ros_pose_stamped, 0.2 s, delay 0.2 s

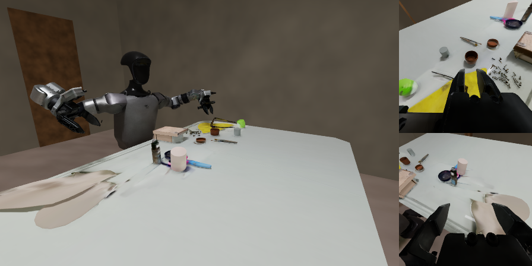R 170 -345 152, 71 39 -59, 47 -88 -2, 81. L 227 314 102, 67 -52 -52, -65 -75 -9, 20. Camera 817 -668 317, -54 80 -28, 83 56 0
right_pose: {position: {x: 0.1697, y: -0.3454, z: 0.1518}, orientation: {x: -0.865, y: -0.213, z: -0.440, w: 0.118}}
right_gripper: {position: 0.0813}
left_pose: {position: {x: 0.2265, y: 0.3141, z: 0.1022}, orientation: {x: 0.810, y: -0.324, z: 0.470, w: 0.135}}
left_gripper: {position: 0.0201}

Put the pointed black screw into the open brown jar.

left_pose: {position: {x: 0.2585, y: 0.2833, z: 0.0829}, orientation: {x: 0.740, y: -0.485, z: 0.454, w: 0.105}}
